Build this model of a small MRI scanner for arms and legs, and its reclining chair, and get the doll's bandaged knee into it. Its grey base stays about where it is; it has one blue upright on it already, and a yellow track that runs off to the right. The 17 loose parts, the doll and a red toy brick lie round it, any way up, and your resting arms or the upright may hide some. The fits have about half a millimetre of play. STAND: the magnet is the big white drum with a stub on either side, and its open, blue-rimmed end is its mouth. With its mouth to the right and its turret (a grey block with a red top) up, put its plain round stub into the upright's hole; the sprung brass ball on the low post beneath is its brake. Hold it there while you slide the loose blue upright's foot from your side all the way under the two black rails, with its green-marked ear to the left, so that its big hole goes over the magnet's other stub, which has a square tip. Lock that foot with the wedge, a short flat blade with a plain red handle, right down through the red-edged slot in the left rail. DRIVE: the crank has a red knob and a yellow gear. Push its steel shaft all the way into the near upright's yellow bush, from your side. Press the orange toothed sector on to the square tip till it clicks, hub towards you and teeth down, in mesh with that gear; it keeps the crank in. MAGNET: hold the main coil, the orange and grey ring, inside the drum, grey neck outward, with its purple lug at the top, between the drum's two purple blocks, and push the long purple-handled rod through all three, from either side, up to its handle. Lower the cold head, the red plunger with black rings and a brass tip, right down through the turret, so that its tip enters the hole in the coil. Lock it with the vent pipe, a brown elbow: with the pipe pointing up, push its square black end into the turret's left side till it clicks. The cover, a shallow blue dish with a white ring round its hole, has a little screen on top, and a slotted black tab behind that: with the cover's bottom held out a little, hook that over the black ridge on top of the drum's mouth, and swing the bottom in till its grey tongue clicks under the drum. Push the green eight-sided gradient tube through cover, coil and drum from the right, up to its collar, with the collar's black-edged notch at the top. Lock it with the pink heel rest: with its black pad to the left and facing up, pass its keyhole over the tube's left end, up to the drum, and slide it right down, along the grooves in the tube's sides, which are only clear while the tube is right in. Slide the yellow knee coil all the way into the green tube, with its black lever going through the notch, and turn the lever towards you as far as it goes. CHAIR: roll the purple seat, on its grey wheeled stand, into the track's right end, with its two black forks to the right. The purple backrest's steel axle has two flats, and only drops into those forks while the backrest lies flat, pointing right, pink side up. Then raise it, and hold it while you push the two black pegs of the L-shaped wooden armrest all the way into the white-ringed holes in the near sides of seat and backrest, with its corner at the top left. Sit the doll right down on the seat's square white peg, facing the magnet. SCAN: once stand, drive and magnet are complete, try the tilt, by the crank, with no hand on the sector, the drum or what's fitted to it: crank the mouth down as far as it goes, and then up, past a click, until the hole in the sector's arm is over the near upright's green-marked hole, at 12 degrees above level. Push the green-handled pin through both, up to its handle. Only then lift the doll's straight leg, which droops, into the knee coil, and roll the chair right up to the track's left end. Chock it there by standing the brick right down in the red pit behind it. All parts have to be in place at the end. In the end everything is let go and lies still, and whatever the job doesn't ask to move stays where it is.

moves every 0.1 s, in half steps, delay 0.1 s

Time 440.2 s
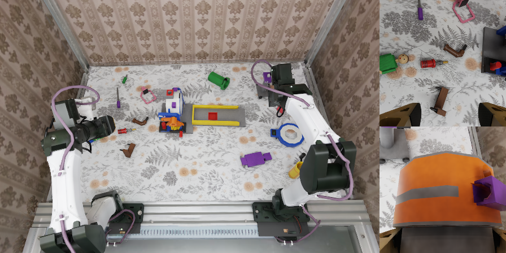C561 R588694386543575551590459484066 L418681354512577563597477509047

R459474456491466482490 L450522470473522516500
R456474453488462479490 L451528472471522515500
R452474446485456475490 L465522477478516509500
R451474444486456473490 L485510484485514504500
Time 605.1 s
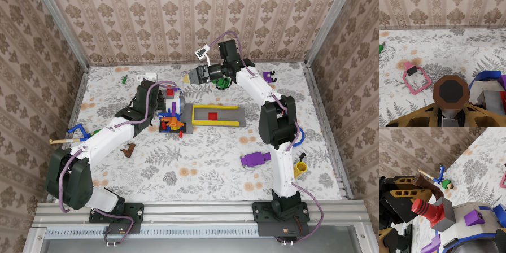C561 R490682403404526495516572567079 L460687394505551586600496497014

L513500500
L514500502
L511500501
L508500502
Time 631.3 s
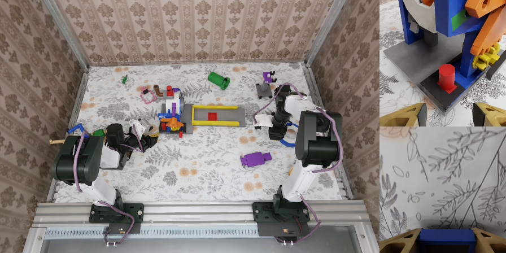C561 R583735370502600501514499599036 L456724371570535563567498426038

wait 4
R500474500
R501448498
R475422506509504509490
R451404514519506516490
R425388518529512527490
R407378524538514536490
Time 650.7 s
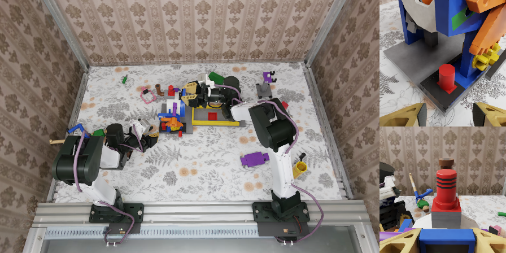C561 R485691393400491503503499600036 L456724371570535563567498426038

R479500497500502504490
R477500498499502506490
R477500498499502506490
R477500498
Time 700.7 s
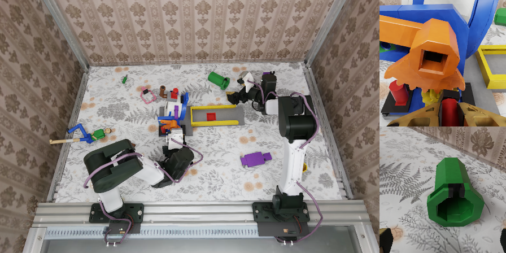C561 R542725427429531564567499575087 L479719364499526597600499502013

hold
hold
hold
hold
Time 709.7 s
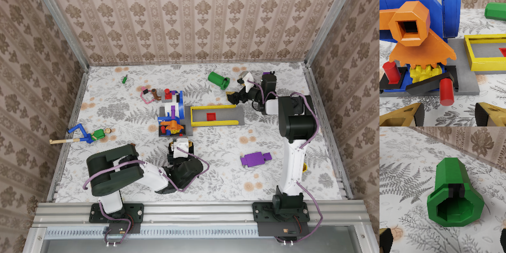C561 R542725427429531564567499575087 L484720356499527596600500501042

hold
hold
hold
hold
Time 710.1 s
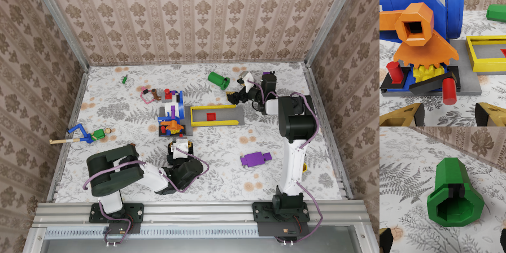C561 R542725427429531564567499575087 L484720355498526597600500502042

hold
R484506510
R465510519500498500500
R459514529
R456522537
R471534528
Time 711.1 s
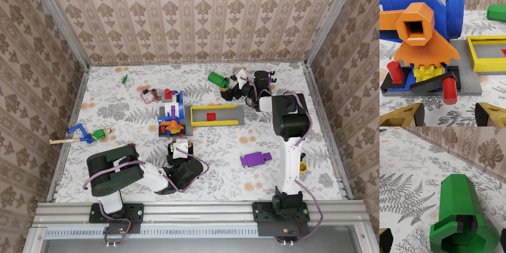C561 R534724432427528562564497577087 L484720355498526597600500502042

R489536515492504498500
R490536515491504500500
R492538516491506500500
R489540519491506500500
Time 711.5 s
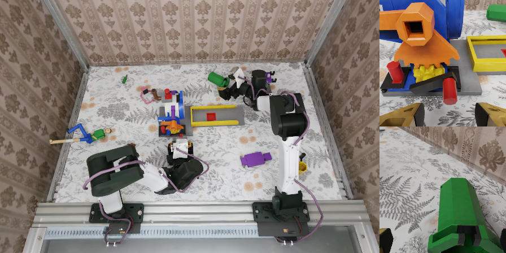C561 R532724434427528562564497577087 L484720355498526597600500502042

R486538515492504498500
R490536513492504498500
R494536508492504498500
R497538507489504499500
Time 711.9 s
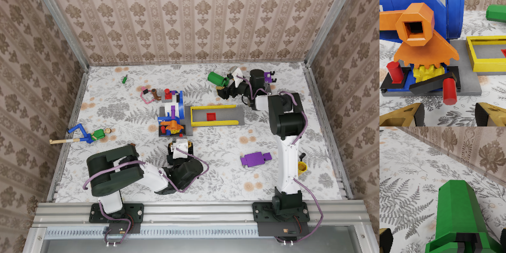C561 R531725435427528562564496577087 L484720355498525597600500502042

R498538508489504499500
R498538508489504499500
R499534502492504498500
R498522499494504499500
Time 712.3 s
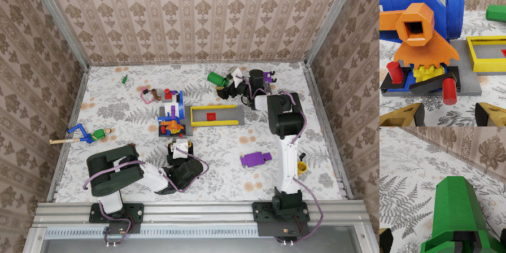C561 R531728436428529562565498576087 L484720355498525597600500502042

R499506502
hold
hold
hold
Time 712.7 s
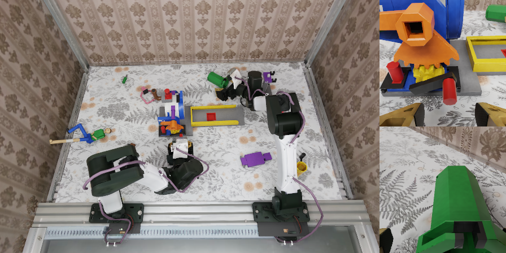C561 R530730436429531563566500575087 L484720355498526597600500502042

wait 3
R506498501
R513498502
R519500502
R515500501
R514500502
R513500502
R513500502503500499460
R511500501503500499460
R511500501503500499460
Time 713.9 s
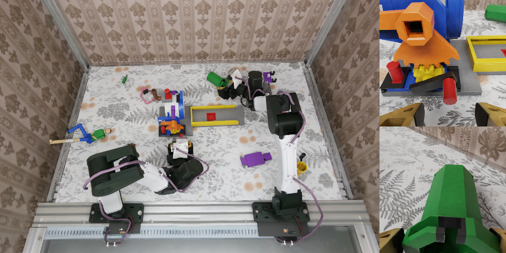C561 R531730436429531563566500575065 L484720355498526597600500502042

R509500500503500499460
R507500499502500501460
R504500497500498500460
hold
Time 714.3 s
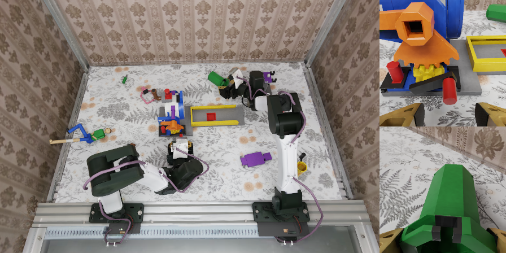C561 R532730437429531564567500574063 L484720355498526597600500502042

R495500496
R495500496
R495500496
R495500496
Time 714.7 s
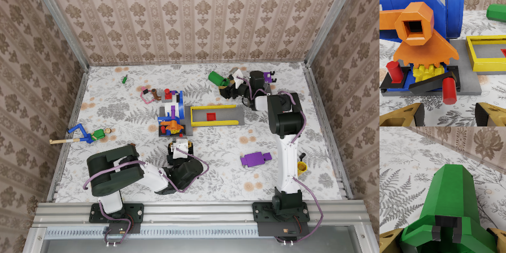C561 R533730437429531564567500574063 L484720355498526597600500502042

R497500496
hold
hold
hold
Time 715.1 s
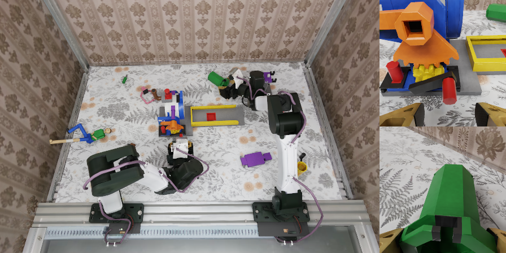C561 R532730436429531563566500575063 L484720355498526597600500502042

hold
R498476499
R498450499
R487432481500490496490
R474414461497478492490
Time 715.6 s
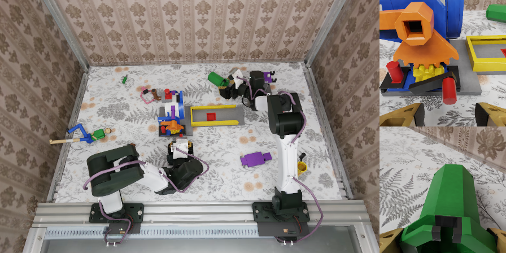C561 R532730436428532562566500575063 L484720355498526597600500502042

R463400438499464488490
R456390424502454487490
R453394418504448491490
R448402413503446495490
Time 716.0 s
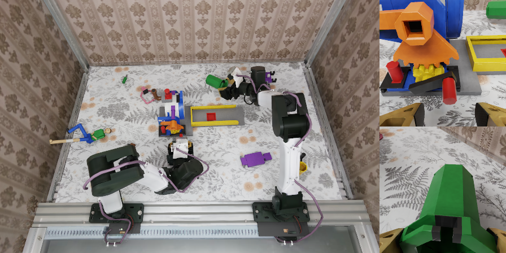C561 R530723428422539550554501584063 L484720355498526597600500502042

R456420435505458498490
R457428431504460500490
R458426429505458503490
R456418426506456507490
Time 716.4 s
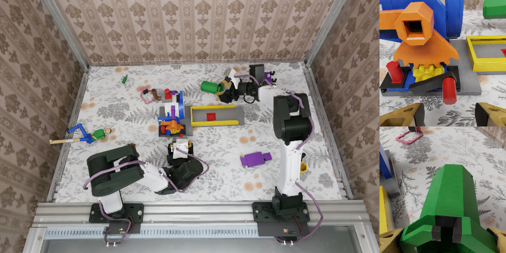C561 R525719418415542532536502593063 L484720355498526597600500502042

R454410425508456511490
R455412423509460513490
R458416425508462515490
R461422428508464517490
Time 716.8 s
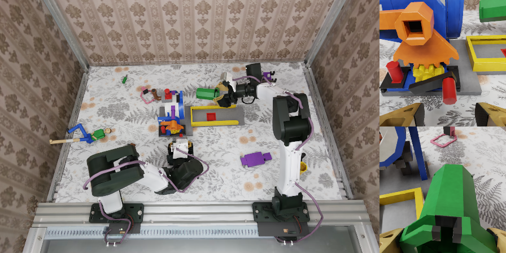C561 R519716408409539514516504599063 L484720355498526597600500502042

R464426432508468517490
R466430435507470519490
R467430438508472520490
R469436439507476519490
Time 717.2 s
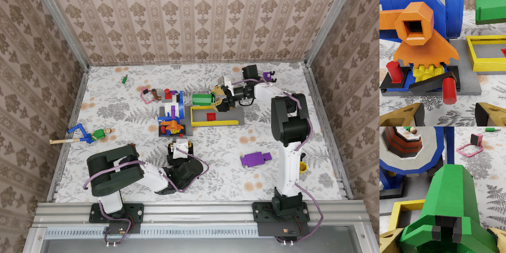C561 R515714401406534503505503600063 L484720355498526597600500502042

R471440440507478519490
R473448441502480519490
R475454441500480518490
R476458449501484516490
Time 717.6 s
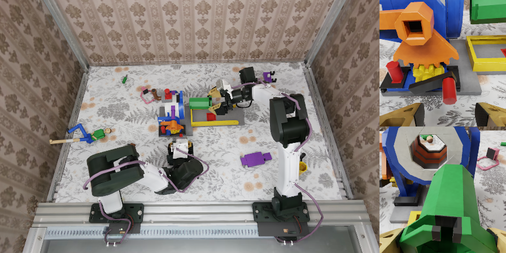C561 R512712396404529496496500600063 L484720355498526597600500502042

R473460454499486515490
R480460464501490512490
R476452475504492511490
R477448483505494509490
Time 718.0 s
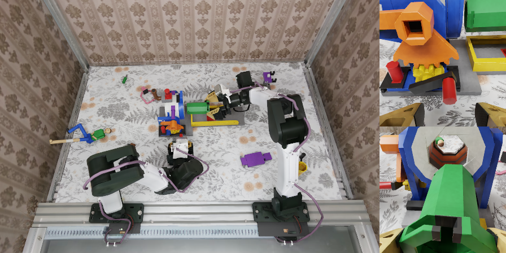C561 R509714391404525491491502600063 L484720355498526597600500502042

R479448483503496508490
R479448483501496507490
R479450483501496507490
R478452485501496507490
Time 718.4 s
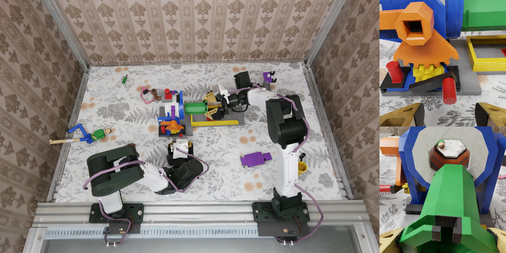C561 R507713391404525491491500600063 L484720355498526597600500502042

R478454485499496506490
R483454485499496506490
R483454485502496505490
R484454483502496505490
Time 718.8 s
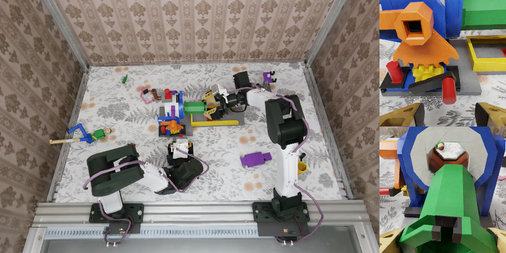C561 R507713391403524491491501600063 L484720355498526597600500502042

R484454483502496505490
R484454483504496506490
R484454483504496506490
R483456485505494504490
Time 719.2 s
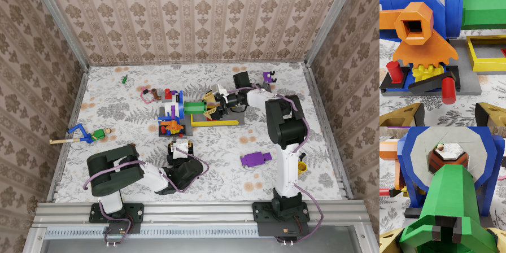C561 R506712390403524492492502600063 L484720355498526597600500502042

R485464489505494504490
R485476489502494505490
R487482490500494504490
R490486493500494504490
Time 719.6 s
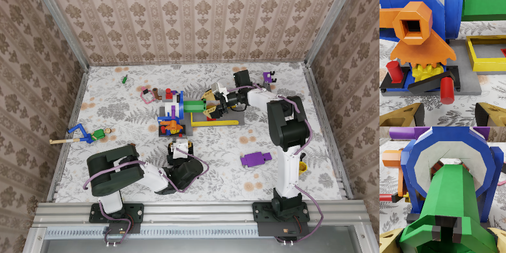C561 R506709390403524492492501600063 L484720355498526597600500502042

R490486493502494505490
R490486493502494505490
R490486493502494505490
R490486493502494505490
R490486493502494505490
R490486493502494505490
R490488493502494505490
R490488493502494505490
R490488493502494505490
R490488493502494505490
R493486492502494505490
R494486493503494504490
R501484494503494504490
R504484495505494504490
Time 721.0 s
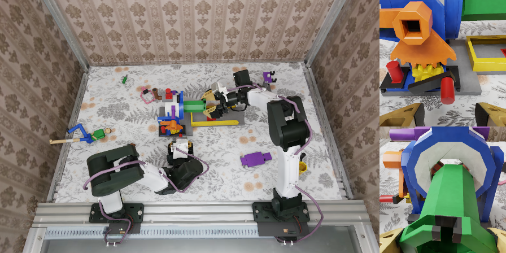C561 R506709390403524492492502600063 L484720355498526597600500502042

R506486496505494504490
R508488497506494505490
R515494501504496502490
R528500502
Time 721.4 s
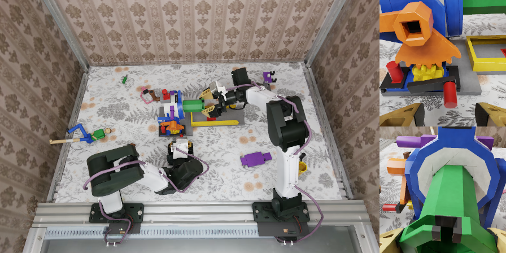C561 R504706389403523489488499599063 L484720355498526597600500502042

R530502503
R530504501499498506490
R532504502499498506490
R535504501498496508490
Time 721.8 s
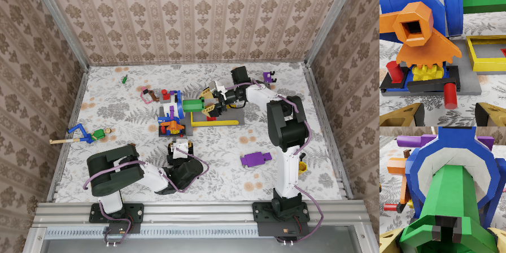C561 R504706389404526489488498599063 L484720355498526597600500502042

R535504501498496508490
R533506500498498510490
R533508500498498513490
R533508500498498513490
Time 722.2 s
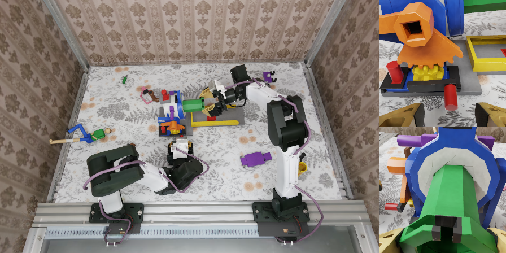C561 R504705389405528488487498599063 L484720355498526597600500502042

R533508500498498513490
R533508500498498513490
R533508500498498513490
R533508500498498513490
R533508500498498513490
R533508500498498513490
R533508500498498513490
R533508500498498513490
R533508500498498513490
R530508501498498514490
R527510499498498514490
R524510500498498513490
R522510500496498514490
R521512499496498514490
R518512500496498514490
R518512500496498514490
R515514501496498514490
R513514500494498513490
R511514501495498511490
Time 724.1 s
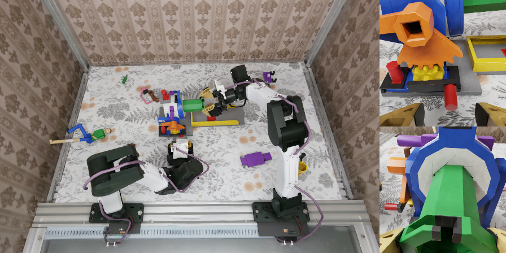C561 R504705389405528488487498599063 L484720355498526597600500502042

R509514500495498511490
R506514501495498511490
R504514502495498511490
R504516502497498512490
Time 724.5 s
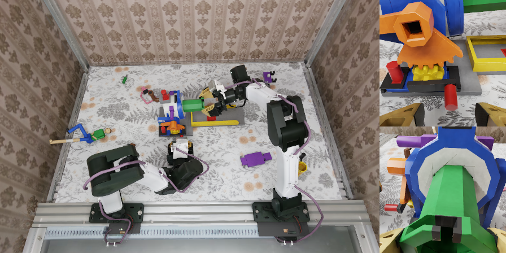C561 R504705389405528488487499599063 L484720355498526597600500502042

R504516502497498512490
R506516501498498510490
R506516501498498508490
R506516501498498508490
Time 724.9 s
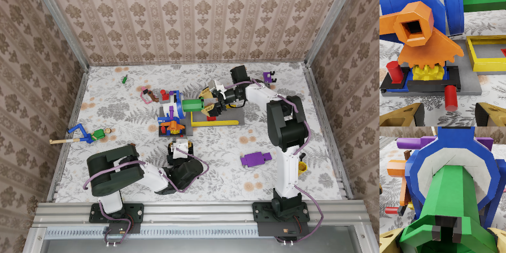C561 R504705389404526488488500599063 L484720355498526597600500502042

R506516501498498508490
R506516501498498508490
R506514501499498506490
R505512503
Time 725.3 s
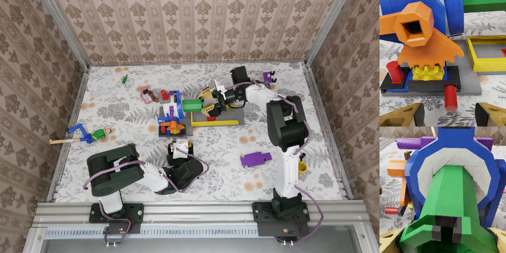C561 R504706389404524488488500599063 L484720355498526597600500502042

R506510501
R504508500
R504506500
R504506500
